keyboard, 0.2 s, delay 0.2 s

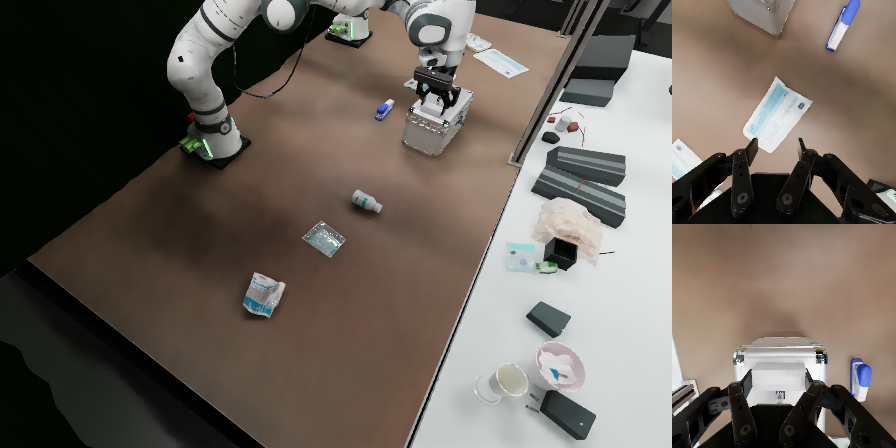R 343 695 993, 1 100 0, -81 0 59, 75. L 431 648 1455, 0 100 0, -99 0 16, 62. Camera 868, 1 81 58, 100 -1 0

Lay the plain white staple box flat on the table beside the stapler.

R> d2 l1 x40
